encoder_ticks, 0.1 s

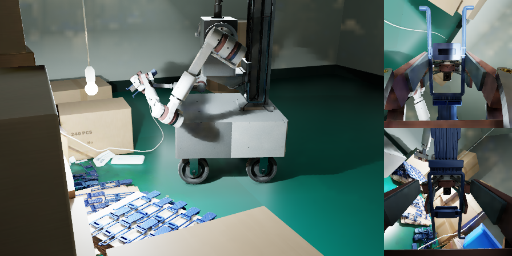R joints 108 -70 -89 -73 119 93 -138, 467 -195 489, 6 98 18, 62 -18 76, 73. L joints -122 -83 161 -99 -52 30 -109, 498 -187 466, 8 -95 -29, 62 -18 76, 55. Torso joints 43. Base. Head -5 58. Camera 270 1959 975, -4 -94 -34, -100 4 0
3273,1247,1039,1217,3397,3103,475,73,659,1103,3885,921,1462,2394,813,55,43,0,0,2048,1997,2703

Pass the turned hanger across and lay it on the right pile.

3269,1274,1055,1232,3418,3128,470,75,659,1103,3885,921,1462,2394,813,43,43,0,0,2048,1998,2703
